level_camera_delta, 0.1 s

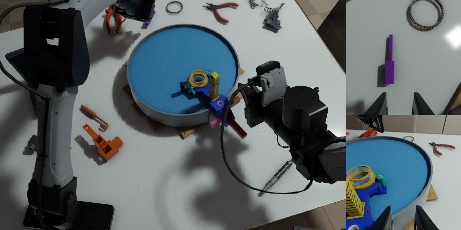R 127 610 394, -43 29 85, 89 0 45, 23. L -129 667 695, 20 86 47, 93 -3 -36, 25. Camera 737, -6 88 47, 100 7 0

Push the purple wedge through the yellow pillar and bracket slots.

R500500500500500500499 L490517510499500503501
